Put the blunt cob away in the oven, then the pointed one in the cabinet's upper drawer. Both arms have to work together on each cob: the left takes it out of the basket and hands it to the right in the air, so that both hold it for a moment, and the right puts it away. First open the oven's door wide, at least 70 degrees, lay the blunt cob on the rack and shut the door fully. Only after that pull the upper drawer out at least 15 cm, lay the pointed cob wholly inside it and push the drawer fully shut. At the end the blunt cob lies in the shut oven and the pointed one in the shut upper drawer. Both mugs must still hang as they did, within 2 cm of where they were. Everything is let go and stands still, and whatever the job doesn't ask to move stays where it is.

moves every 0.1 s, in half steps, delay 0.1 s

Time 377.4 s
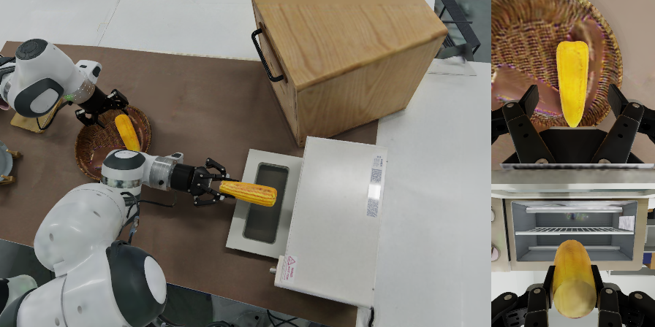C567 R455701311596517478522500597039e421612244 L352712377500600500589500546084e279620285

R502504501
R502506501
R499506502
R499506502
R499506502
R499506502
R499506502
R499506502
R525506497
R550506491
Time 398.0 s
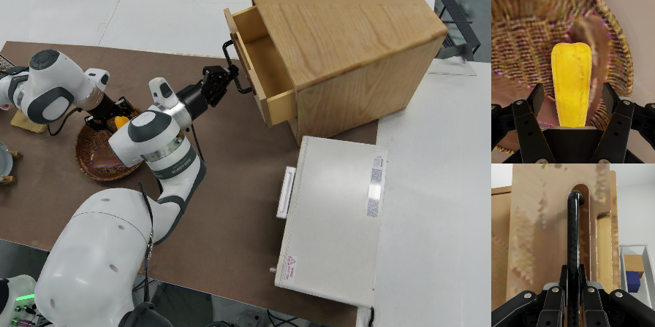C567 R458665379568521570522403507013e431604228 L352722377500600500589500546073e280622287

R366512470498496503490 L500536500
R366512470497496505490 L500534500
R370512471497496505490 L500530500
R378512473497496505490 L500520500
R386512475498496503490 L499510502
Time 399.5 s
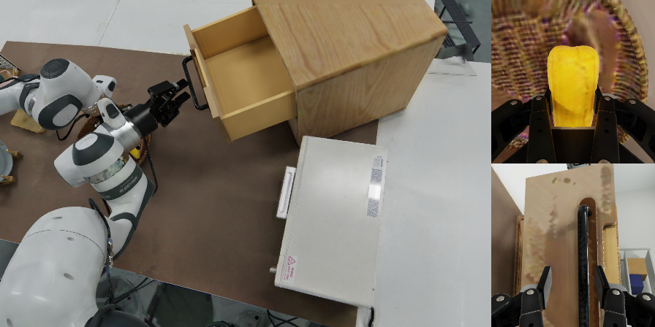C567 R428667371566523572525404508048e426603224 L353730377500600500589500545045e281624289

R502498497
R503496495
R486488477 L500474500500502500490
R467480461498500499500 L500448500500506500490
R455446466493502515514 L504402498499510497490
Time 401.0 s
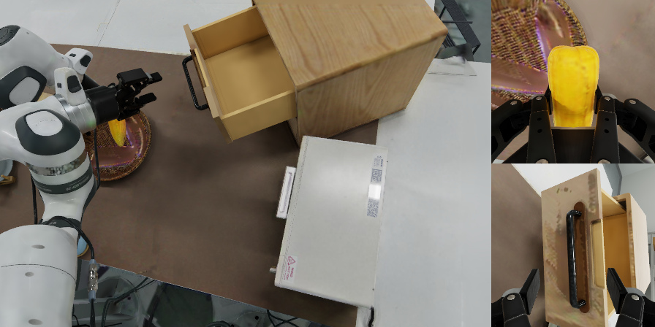C567 R416652364559553561557419514071e426601216 L363696374517598500593484532045e276617281

R498480473499508525500 L542420469496514472490
R498480468497510528500 L550412467496516467490
R504480474499508521500 L537430473499512474490
R506478471498510522506 L539428474500514472490
R504480467496514526506 L547426472501514468490
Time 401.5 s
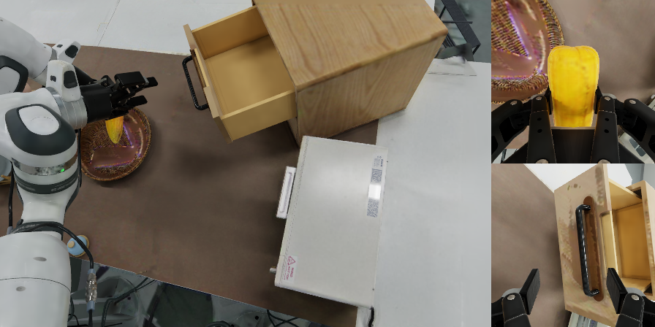C567 R413651360552564556571431512071e427600213 L371683370533594497592469525045e274614279

R505480465495514527506 L552424473503516464490
R501476463496516530500 L557422471503516460490
R501474461496516533500 L561420469504516458490
R503476464497514528500 L550434472506514464490
R502476462495516532500 L551438470507514462490
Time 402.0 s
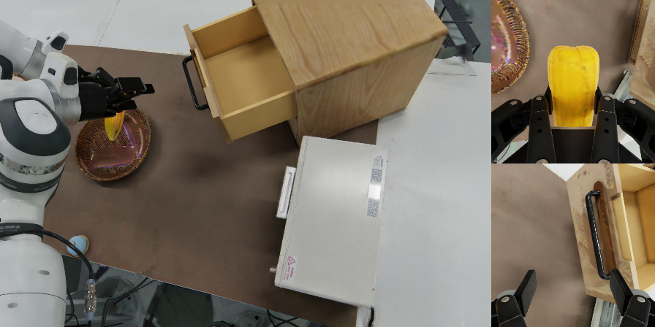C567 R410649355543575550584446508077e427600211 L382671367551586494586451516045e273613277

R500476458494518534500 L554438465507514458490
R503478464495514527500 L542450469505512465490
R502476462496516530506 L546454467508512463490
R500478458494518536506 L551456466509512459490
R505480465497514528506 L538466472508508467490
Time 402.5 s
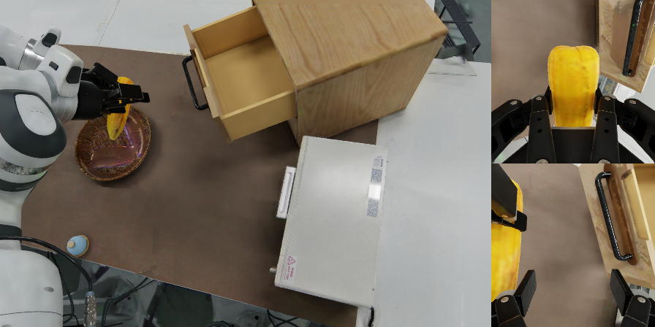C567 R407647349530585542594466502081e428600208 L393662362568572491573432507045e272612276

R506478466497516528500 L537474471508506467490
R506480466498516527500 L535478472508506467490
R505482465495516527500 L537478471508506467490
R509484473497514520500 L522486479507502476490
R510484476500512516500 L519488481507502481490
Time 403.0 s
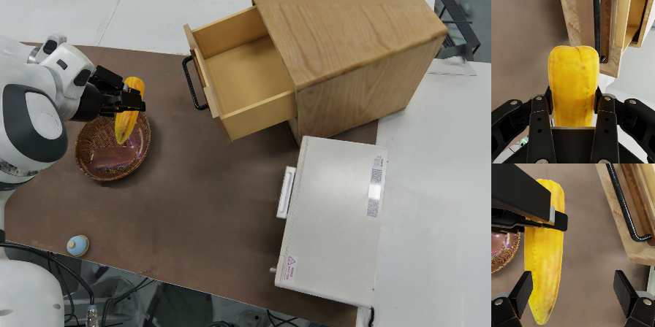C567 R404645343515592537599485496083e430599205 L403658357582556488556417500045e272611275

R511486478500512516500 L517488484506502483490
R511488478498512515500 L516488486506502483490
R512488479499514513500 L514490488506500483490
R514488481500512512500 L512492491505500484490
R513488482500512512500 L512494491504500486490
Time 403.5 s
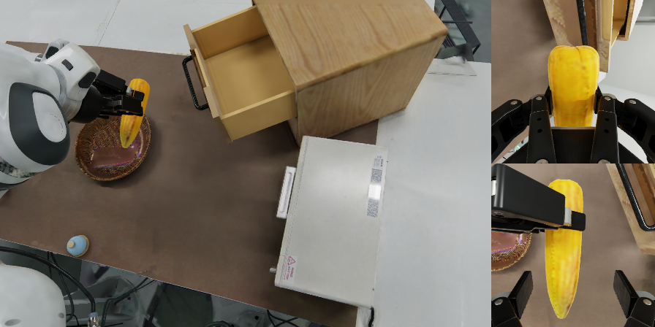C567 R403644341508593535600494493083e430599203 L407656355587549488549413496045e272611275

R514488481500514512500 L514494492502500485490
R514490481500514512500 L513494494502500485490
R517492484500512507500 L508496498502498489490
R517494487500510504500 L503496499501498494490
R519494488501510503500 L499496502500496496490
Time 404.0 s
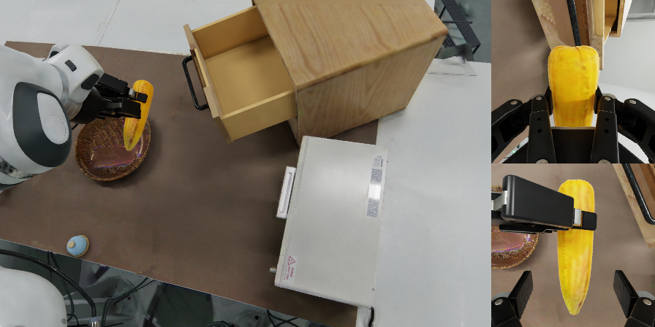C567 R402643339504594533600499491083e431599202 L409656354589544487544410495045e272612275

R518494490502510501500 L499494502
R518494490502508501500 L499494502
R517496492502506501500 L497494501
R512498491 L498498499
R507502492 L497500498
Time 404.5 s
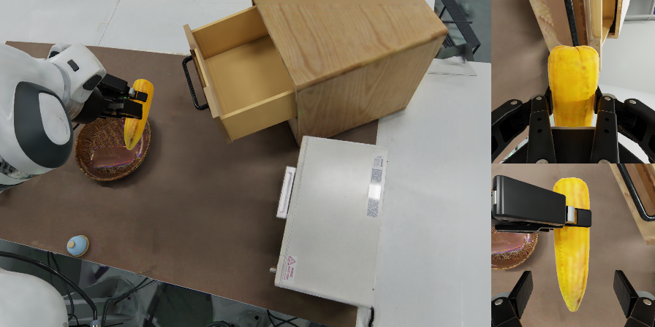C567 R404642339504594534599500488083e431599202 L410655354590543488542409495045e272612275

R503506495 L497500498
R501506498 L497498498
L497498498
R502500504 L497498498
R501498505 L497498498
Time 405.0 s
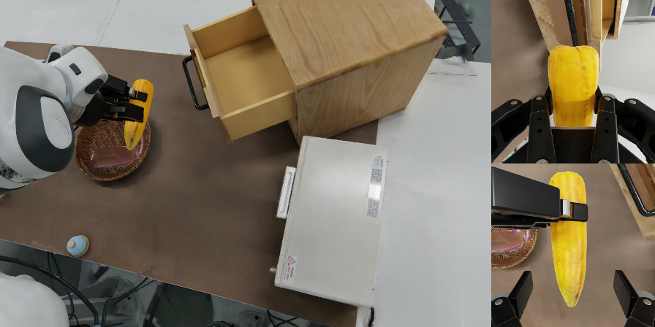C567 R404643337504594533599500487083e432599201 L410656354590542488542409496045e272611275

R501498505 L497498498
R501498505
R501498505
R501498505
R500498504
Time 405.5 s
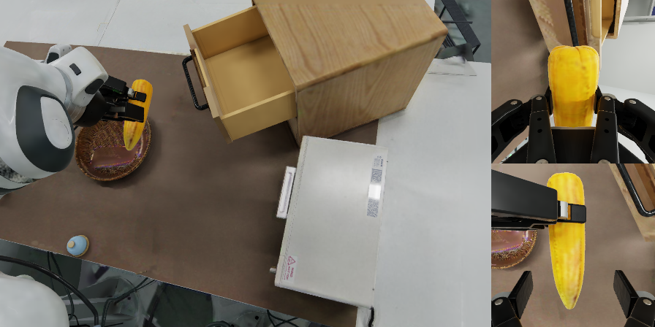C567 R405643338504594533599500487083e432599201 L409655354590542489542409495045e272611275

R500498504
hold
hold
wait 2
R501522510
R501544517
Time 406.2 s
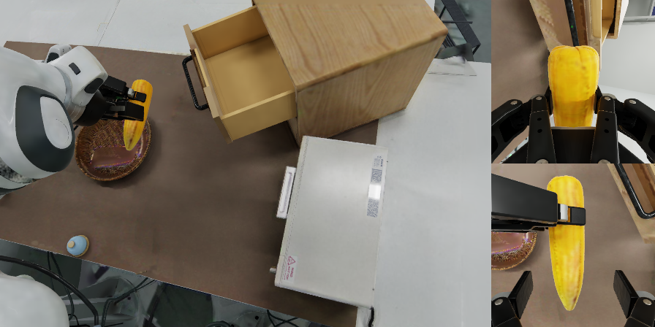C567 R405643338504594534599500487083e432599201 L409655354590542489542409495045e271611275

R503564523500500500495
R504576528498502499495
R507572527498502499495
R507564527
R506542520
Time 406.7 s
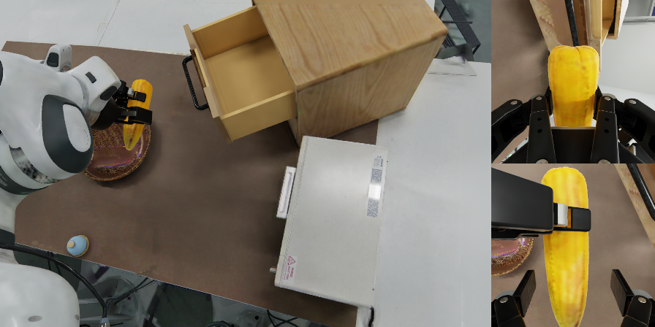C567 R405654342505594534599500488078e431599203 L409655354590542489542409495045e271611275

R506522513
R505508508500502500460
R506502506500502500460
R504502505500502500460
R504502505500502500460
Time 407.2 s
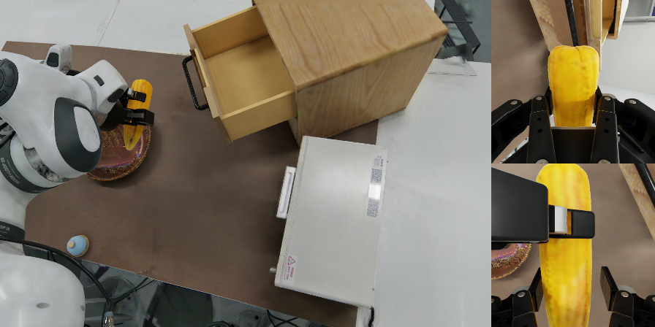C567 R404657343504594534599500488052e431599204 L409655354590542489542409495045e271611275

R513504506500502500460
R513504506500502500460
R513504506500502500460
R513504506500502500460
R513504506
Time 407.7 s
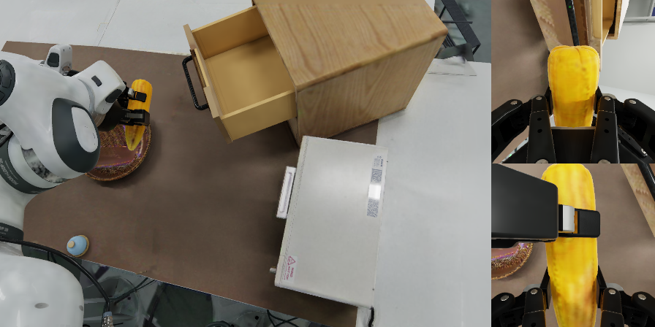C567 R404657343504594534599500488043e431599204 L409656354590542489542409496045e272611275

R513504506
R513504506
R513504506
R513504506
R513504506
R513504506
R513504506
R513504506 L501498498500502500533
R513504506 L501498498500502500533
R513504506 L501498498500502500533
R509502505 L501498498500502500526
R495500501 L501498498500502500514
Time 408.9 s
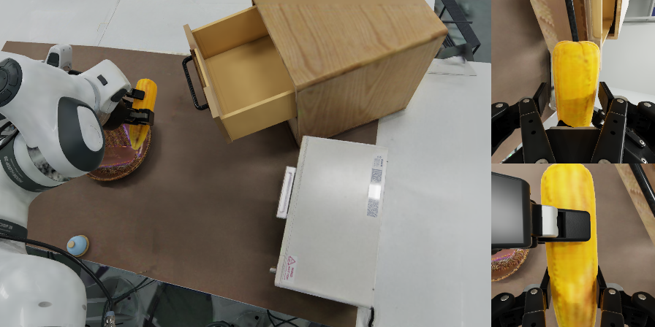C567 R407657343505594534599500486043e431599204 L409655354590542489542409496070e272611275

R485498498
R483496497
R486496496
R489496495
R495496497
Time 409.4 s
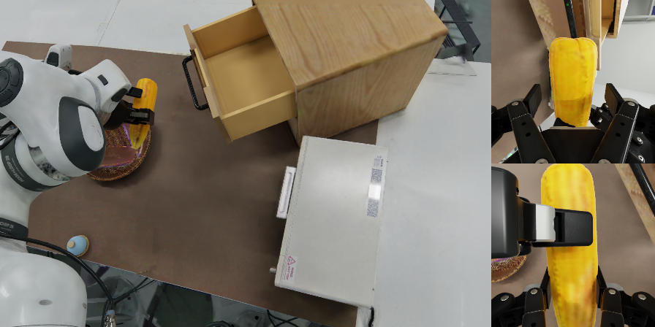C567 R405658344505594534599500487043e431599204 L409655354590542488542409495079e272611275

R498496499
R501496498
R501496498
R518490513500490500490 L479492504
R537482527500482500490 L456480506
R556476543499474502490 L431468510
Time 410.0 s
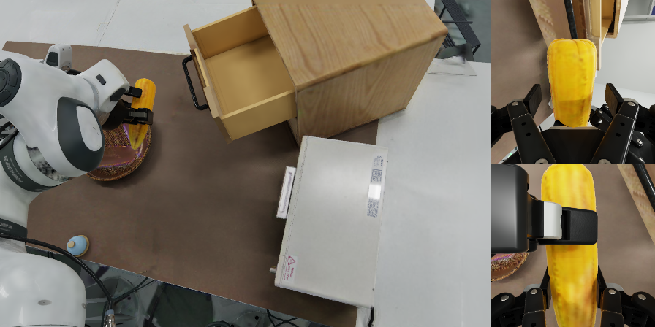C567 R407657344505594535600498491043e431599205 L408654354590542488542409495079e270610274

R566472557498470503490 L410460509
R566474566497468505490 L402460504
R565478570495468504490 L398460494501498505500
R562480571495468504490 L401462486501498510500
R562480571493466503490 L403462483502496513500
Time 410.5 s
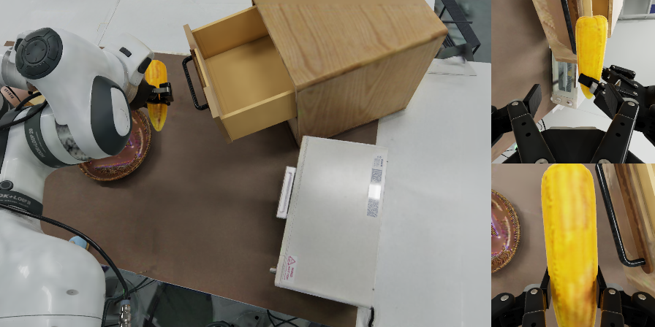C567 R421651354499593537599497510043e433600210 L393645357589543487542410493079e266607269

R542486551492476505490 L427478481500496512500
R545488549492478505490 L427482481500496516505
R552490550492480505490 L424482479499496521505
R564488553492478505490 L414474480497496524505
R550492545494484506490 L430480484497494520500
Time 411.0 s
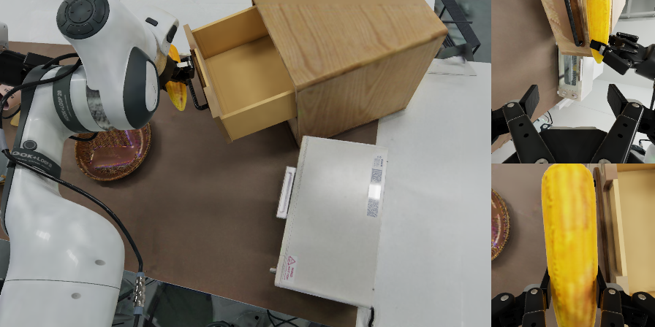C567 R430648361494593535597497524043e433601218 L381639356586549488548413491084e262604261

R556494543494488506490 L429476485499494518500
R560498544494490506490 L429478482499496521500
R571498545494492506490 L422476483498496522500
R554500538494494506490 L437480488499496518500
R558502540495496504490 L451480492499494513500
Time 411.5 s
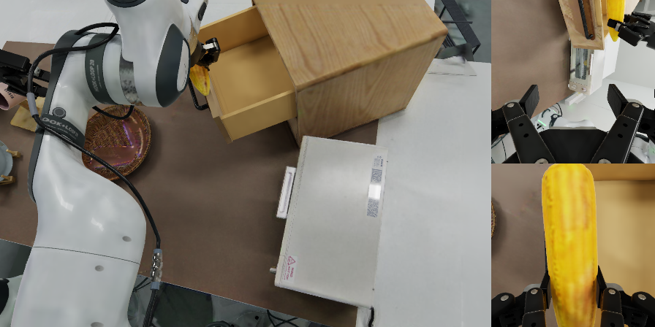C567 R443647368492594534596497529043e435603227 L368633353580558489558419490084e260602255

R562502540495496504490 L460484492498496511500
R573502542496496507490 L462486493497496512500
R556504534496496507490 L472490497498496511500
R560510536496498507490 L481494500498496508500
R562516540496498507490 L492498502497496505500
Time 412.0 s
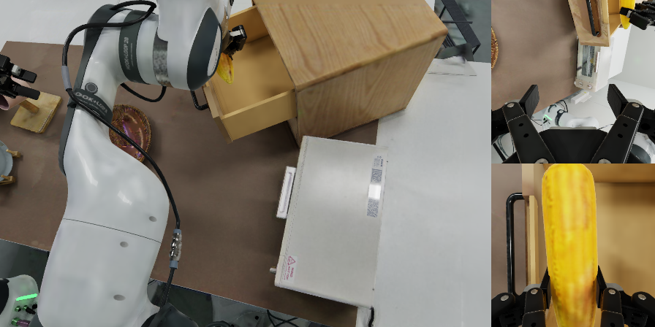C567 R457647374492594534595497530043e438607236 L360629352577563490563423490084e258601251

R568520542496498507490 L496502502
R553546537496498507490 L496502502
R535570531497498505490 L498502503
R514574523497496505490
R502582520
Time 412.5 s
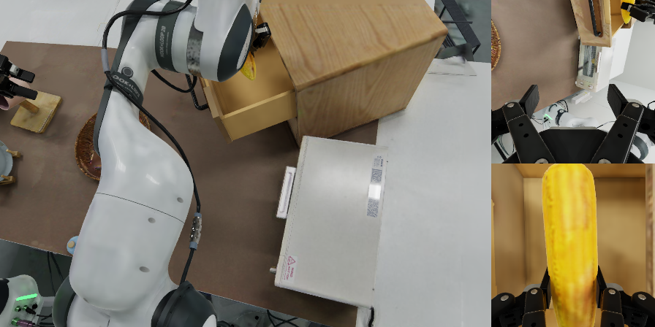C567 R467655379492594532595498531043e440610242 L360629352576564490564423492084e258601251

R496590514501498505490
R493586508501500505490
R491592504501500505490
R487594502503500507490
R487574502502498508490
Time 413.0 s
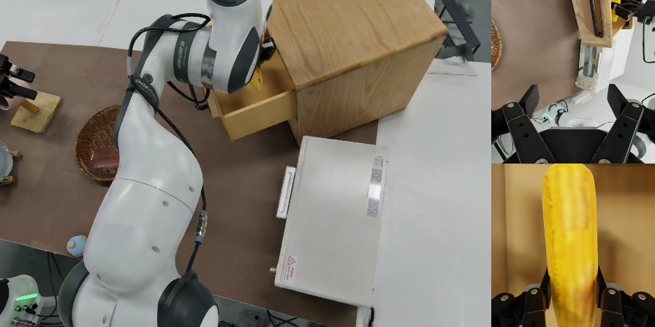C567 R468669380493595531595497531043e441612244 L360629352576565490564424492084e258601251

R488568500502498508490
R488562500503500507490
R490562501503500507490
R490564501501500505490
R490548501501500505520
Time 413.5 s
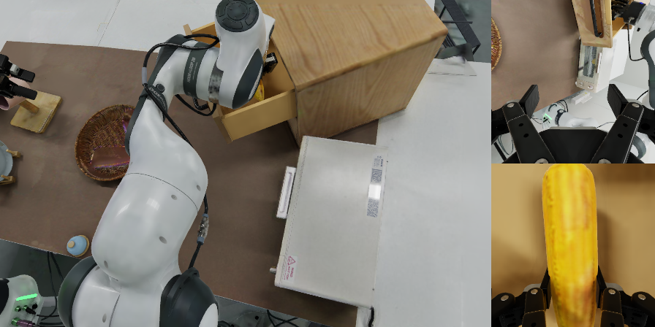C567 R468682380492595531595498531043e440612245 L360629352576564490564424492084e258601251

R490530501501500505520
R492516502503500507520
R492508502503500507513
R492508502503500507500
R491510499501500505500
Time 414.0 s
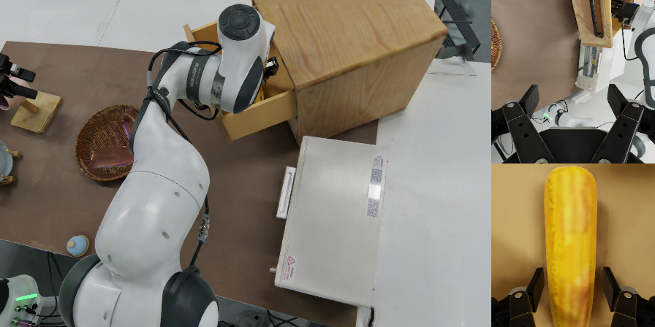C567 R468685381491594532595498531063e440612245 L360629352576564490564424492084e258602251

R494508499
R496506500
hold
hold
hold
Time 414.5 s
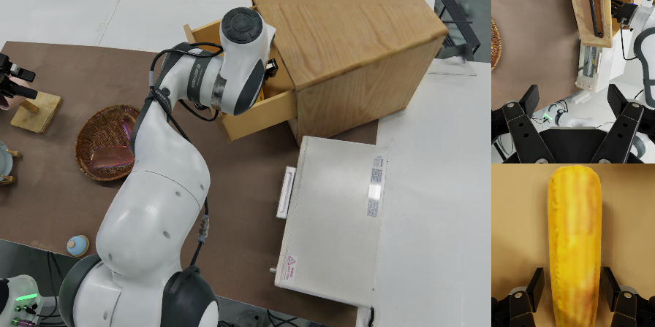C567 R467686381490594532595500531063e440612245 L360629352576564490564424492084e258602251

R502476497
R501452494
R502422492
R503400488
R504396481
R506394478
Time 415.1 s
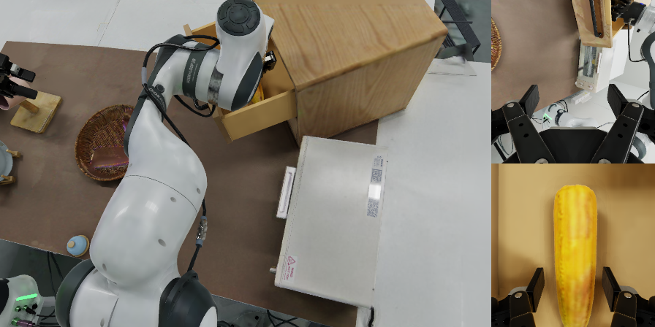C567 R466677381489593534595499532063e440611243 L360629352576564490564424492084e258602251

R509396477494504499500
R511400478494504499500
R499406467490506489492
R489412456488508481492
R482426452487510478493
